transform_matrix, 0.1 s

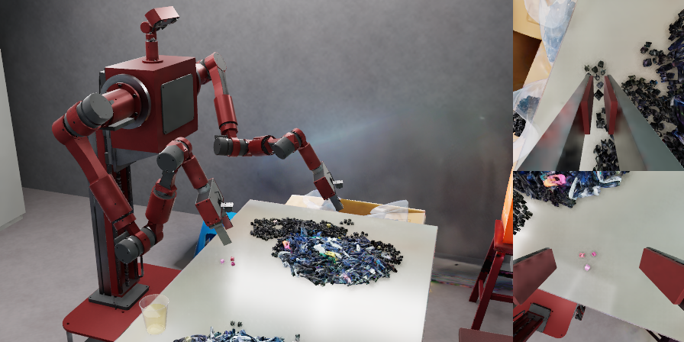R 399 -319 118, 39 15 -91, 34 -94 -1, 92. L 645 94 69, 49 14 -86, 27 -96 0, 10. Camera 983 -1680 849, -32 88 -34, 94 34 0
right matrix: 0.855 0.337 0.394 0.399 0.303 -0.941 0.148 -0.319 0.421 -0.006 -0.907 0.118; gripper: 0.092
left matrix: 0.827 0.274 0.490 0.645 0.235 -0.962 0.140 0.094 0.510 0.000 -0.860 0.069; gripper: 0.010

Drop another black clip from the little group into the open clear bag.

right matrix: 0.855 0.337 0.394 0.399 0.303 -0.942 0.148 -0.319 0.421 -0.007 -0.907 0.118; gripper: 0.091
left matrix: 0.874 0.094 0.476 0.618 0.079 -0.996 0.051 0.135 0.479 -0.007 -0.878 0.088; gripper: 0.002
